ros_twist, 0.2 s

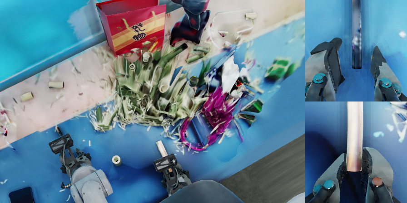R 283 -104 18, 69 -12 -72, -13 -99 5, 17. L 487 163 21, 65 12 -75, 3 -99 -13, 32. Camera 188 20 1246, 26 -15 -96, -49 -87 0

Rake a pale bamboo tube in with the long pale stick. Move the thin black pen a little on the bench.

right_twist: {linear: {x: 0.000, y: 0.000, z: 0.000}, angular: {x: -0.03, y: -0.02, z: 0.01}}
right_gripper: {position: 0.000}
left_twist: {linear: {x: -0.001, y: 0.000, z: -0.005}, angular: {x: -0.01, y: -0.03, z: 0.01}}
left_gripper: {position: 0.000}
